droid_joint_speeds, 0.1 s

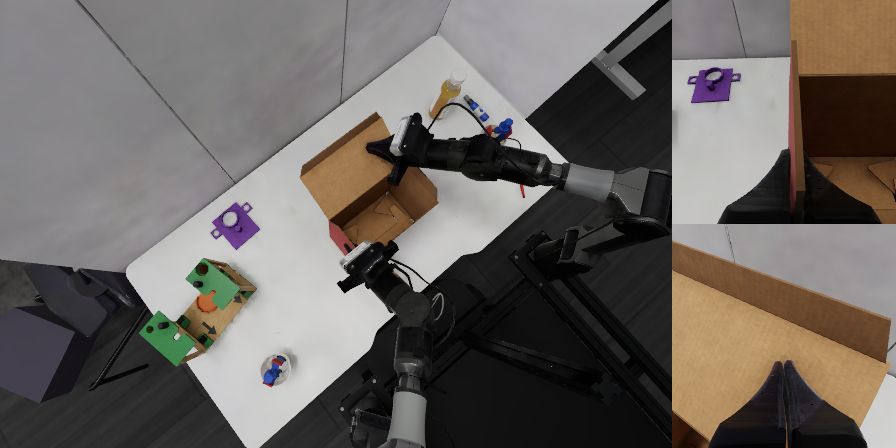R joints 30 100 -81 3 16 -5, 462 -51 282, 74 45 -49, 52 -86 0, 0. L joints -54 86 -54 62 45 -92, 330 112 215, 77 0 -64, 0 -100 0, 2. Camera 280 197 948, 15 -13 -98, -62 -78 1

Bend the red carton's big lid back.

[-0.01, 0.00, -0.04, 0.06, 0.08, -0.05, 1.00, 0.00, 0.00, 0.00, -0.01, 0.00, 0.01, 1.00]
